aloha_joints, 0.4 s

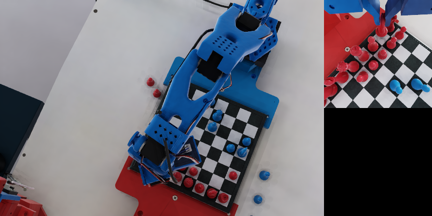R joints 12 55 -39 74 54, 276 -50 60, 3 0 -100, -78 -62 -3, 3. Camera 335 -12 725, -24 -10 -97, -40 92 0
[0.203, 0.954, -0.686, 1.289, 0.949, 0.04]

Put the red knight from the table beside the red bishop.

[0.200, 1.009, -0.674, 1.231, 0.955, 0.00]
